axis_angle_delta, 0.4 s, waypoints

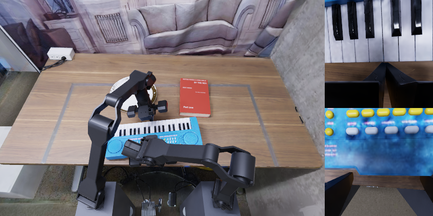R 159 24 42, 34 -1 -94, 7 -100 3, 86. L 342 35 54, -26 -27 -93, -2 96 -27, 0. Camera -114 10 822, 56 -3 -83, -1 -100 3

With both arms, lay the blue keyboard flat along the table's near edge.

right position: 0.8 -0.1 -0.3; rotation: 0.12 -0.95 -0.29 2.3
left position: -0.7 -0.2 -0.9; rotation: 0.08 0.94 -0.32 1.6
